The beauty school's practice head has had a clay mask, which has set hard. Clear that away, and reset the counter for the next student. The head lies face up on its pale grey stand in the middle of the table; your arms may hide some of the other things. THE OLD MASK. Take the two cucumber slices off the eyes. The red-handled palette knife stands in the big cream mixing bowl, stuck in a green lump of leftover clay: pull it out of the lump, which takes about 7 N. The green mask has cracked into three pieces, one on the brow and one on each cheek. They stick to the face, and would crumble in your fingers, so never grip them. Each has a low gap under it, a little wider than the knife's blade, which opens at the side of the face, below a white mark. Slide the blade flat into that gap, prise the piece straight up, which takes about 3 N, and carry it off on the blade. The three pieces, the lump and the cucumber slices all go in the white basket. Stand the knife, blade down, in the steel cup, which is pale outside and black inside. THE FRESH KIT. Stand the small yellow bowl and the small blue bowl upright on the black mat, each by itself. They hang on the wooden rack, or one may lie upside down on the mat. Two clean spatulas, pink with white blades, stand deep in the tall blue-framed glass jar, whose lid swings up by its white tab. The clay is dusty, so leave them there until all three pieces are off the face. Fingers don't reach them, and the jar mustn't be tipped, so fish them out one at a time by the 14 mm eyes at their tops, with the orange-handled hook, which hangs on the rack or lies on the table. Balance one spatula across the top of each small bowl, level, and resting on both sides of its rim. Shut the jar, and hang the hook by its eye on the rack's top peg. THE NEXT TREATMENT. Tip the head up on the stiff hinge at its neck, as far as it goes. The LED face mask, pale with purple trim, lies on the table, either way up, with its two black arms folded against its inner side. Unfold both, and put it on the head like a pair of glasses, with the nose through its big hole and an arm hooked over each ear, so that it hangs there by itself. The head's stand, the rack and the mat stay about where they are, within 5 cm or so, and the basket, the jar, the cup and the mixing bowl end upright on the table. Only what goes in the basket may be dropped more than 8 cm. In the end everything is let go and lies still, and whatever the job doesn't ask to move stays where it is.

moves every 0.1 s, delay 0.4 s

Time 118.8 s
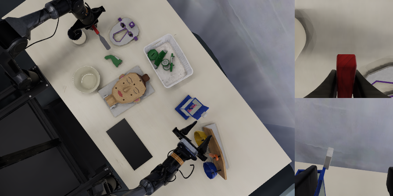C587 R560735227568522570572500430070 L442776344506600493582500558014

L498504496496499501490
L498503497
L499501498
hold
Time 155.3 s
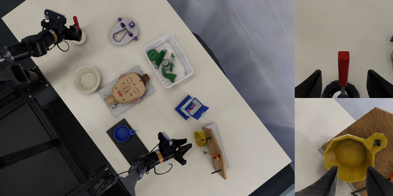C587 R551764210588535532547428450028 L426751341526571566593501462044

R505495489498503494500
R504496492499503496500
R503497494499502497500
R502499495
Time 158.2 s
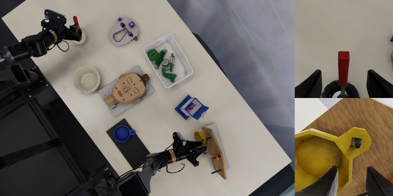C587 R567766207594526524535421450028 L426751341526571566593501462045

R502499505
R502499505
R501499504
R501500503
hold
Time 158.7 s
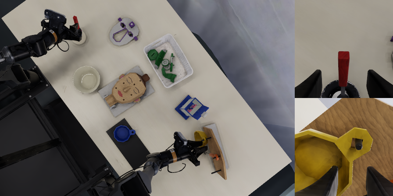C587 R568766207593527524535421450028 L426751341526571566593501462045

hold
hold
hold
R499500500499500500472
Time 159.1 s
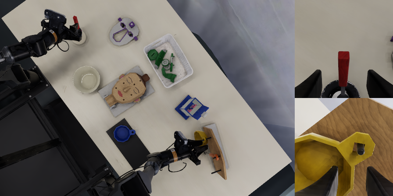C587 R568766208593527525536421450028 L426751341526571566593501462045

R499500500499500500472
R500500500500500500486
hold
hold
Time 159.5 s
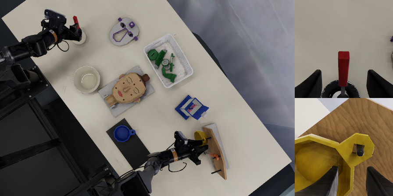C587 R568766208593527525536421450014 L426751341526571566593501462045

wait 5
R499499500
R498498500
R489496497
R480494494
R471493491
R466491490
R467483489
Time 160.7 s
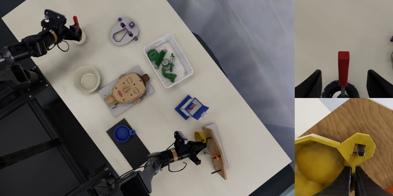C587 R568766208593527525536421451004 L426751341526571566593501462045

R470473489
R473475493504501503497
R474485497505500510497
R476503502507499518497
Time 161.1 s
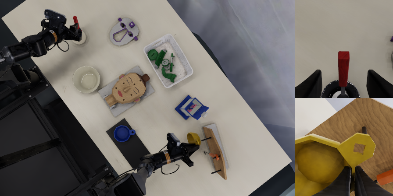C587 R557764207592529526539421452004 L426751341526571566593501462045

R478516505509498521497
R479523506509499523497
R478523506509499523497
R477522504507500524497
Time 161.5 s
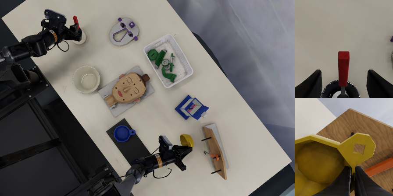C587 R549758206590534528544427448004 L426751341526571566593501462045

R477520503507501523497
R476518501505503523497
R476516500505504523497
R475515497503505523497
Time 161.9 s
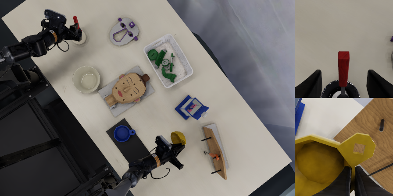C587 R543766208578554533561447441004 L426751341526571566593501462045

R473514494502506523497
R472512490500506523497
R471511488499507522497
R469509486499508522497
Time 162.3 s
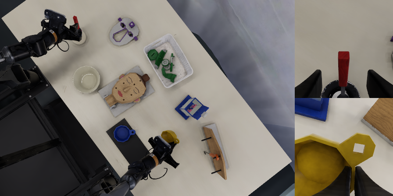C587 R536773208564569534570466437004 L426751341526571566593501462045

R467507485498509522497
R466505483496510522497
R466503481495510521497
R467501477493511520497
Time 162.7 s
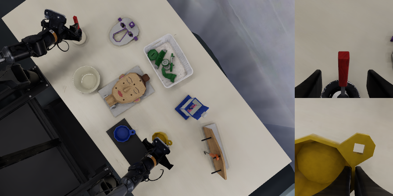C587 R525779204544585529571487431004 L426751341526571566593501462045

R467499475492511520497
R467496473490512519497
R467495471489513518497
R470497470488513515497
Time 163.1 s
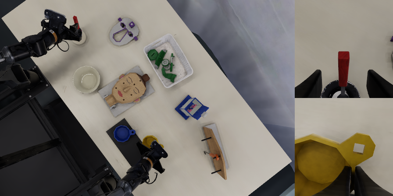C587 R513781198524595521564501423004 L426751341526571566593501462045

R474499472489511513497
R480500478491509509497
R488506486494505506497
R493511491497502503497
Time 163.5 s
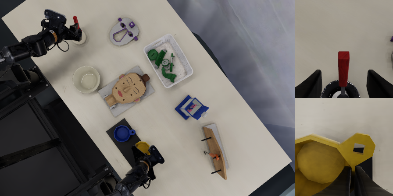C587 R502780189506600507551503414004 L426751341526571566593501462045

R495514494
R496514495
R497513496
R498511497
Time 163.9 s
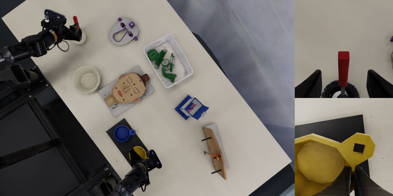C587 R498781185499600500544501410004 L426751341526571566593501462045

R498510497
R498510497
R497510497
R497508497
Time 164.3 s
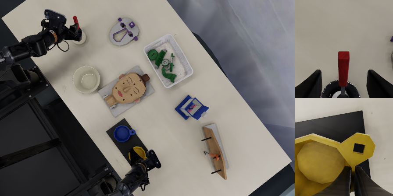C587 R497784184499600500544500410004 L426751341526571566593501462045

R497505497
R497504497
R497503497
R497503497
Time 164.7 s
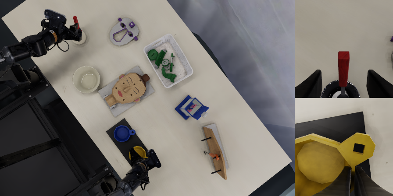C587 R497787184499600500544500410003 L426751341526571566593501462045

R497503497
R497502497
R498501498
hold
hold
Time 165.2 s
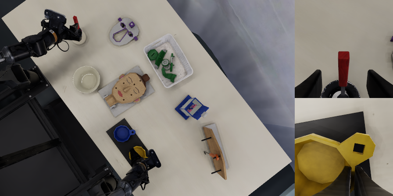C587 R497787184499600500544500410003 L426751341526571566593501462045

hold
hold
R500500500499501500525
R500500500499501500525
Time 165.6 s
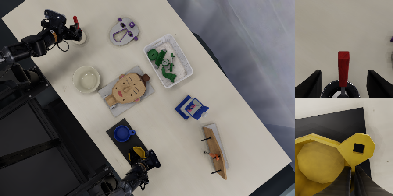C587 R496788184498600499544500410003 L426751341526571566593501462045

R500500500500501500517
hold
hold
hold
hold
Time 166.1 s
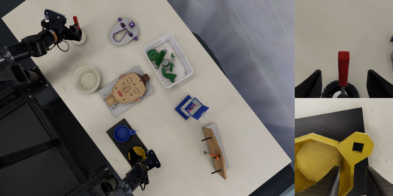C587 R497788183498600499544500410027 L426751341526571566593501462045

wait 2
R500490500
R500480500
R502468501
R503460501
R515470506504501495500
R525483511507502490500
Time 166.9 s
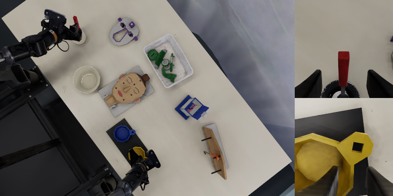C587 R497786183499600499544500410027 L426751341526571566593501462045

R535494516509502485500
R542498520511502483500
R545499520511502482500
R546499518511502482500
